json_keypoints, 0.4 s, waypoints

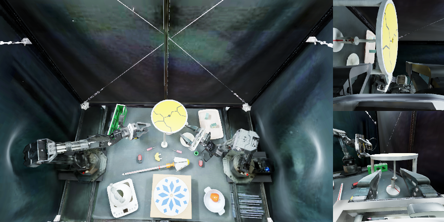R 179 -112 185, 49 83 25, 86 -51 0, 56. L 168 98 254, 47 -84 -25, 8 -24 97, 56. Camera -204 -2 1250, 43 0 -90, 1 -100 1
{"right": {"points": [120.0, -212.1, 154.8, 146.1, -92.7, 185.0, 211.7, -131.5, 185.3]}, "left": {"points": [111.4, 198.9, 283.3, 171.4, 88.5, 290.1, 165.3, 106.5, 217.0]}}

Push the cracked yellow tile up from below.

{"right": {"points": [120.9, -213.3, 157.7, 147.6, -94.3, 188.8, 213.0, -133.3, 188.9]}, "left": {"points": [116.4, 195.9, 291.3, 180.5, 88.3, 303.4, 172.1, 101.7, 229.1]}}
